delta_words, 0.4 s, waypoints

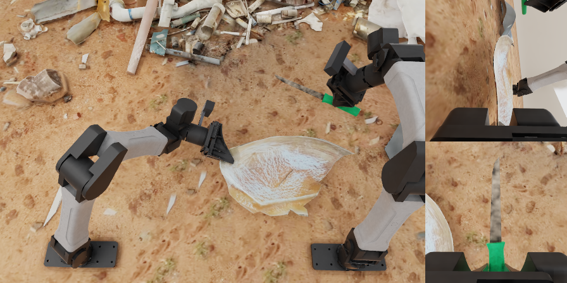R 357 750 443, -40 88 24, 50 -1 87, 23. L 42 828 288, 94 24 -24, 18 -95 -25, 4. Camera 910, -1 92 39, 100 1 0

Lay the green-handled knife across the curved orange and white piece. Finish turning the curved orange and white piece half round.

R right 0 close 23 L left 20 down 19 near 24 tipnear 1 cw 15 tipleft 1 close 4
